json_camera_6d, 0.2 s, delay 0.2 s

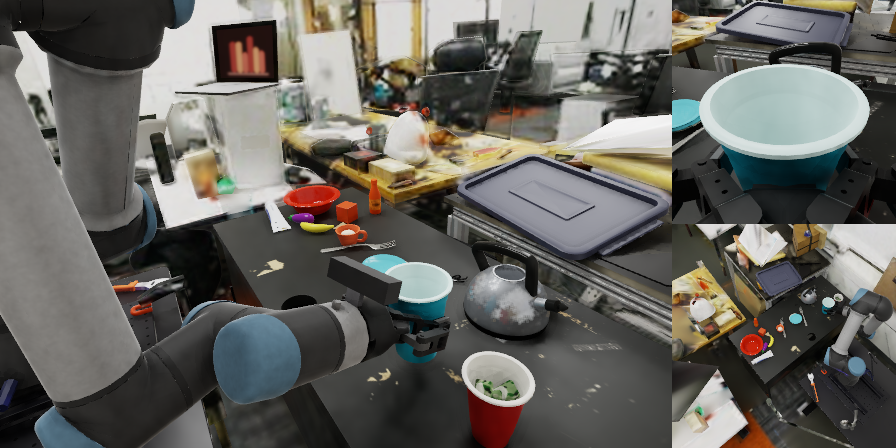R 119 128 552, 70 1 71, 69 25 -68, 80. Camera 462, -9 -90 -43
{"arm": {"position": [0.119, 0.128, 0.552], "rotation": [0.186, -0.968, -0.166, 0.690, 0.249, -0.680], "gripper": 0.080}}

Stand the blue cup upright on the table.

{"arm": {"position": [0.119, 0.135, 0.555], "rotation": [0.189, -0.967, -0.170, 0.688, 0.254, -0.680], "gripper": 0.080}}
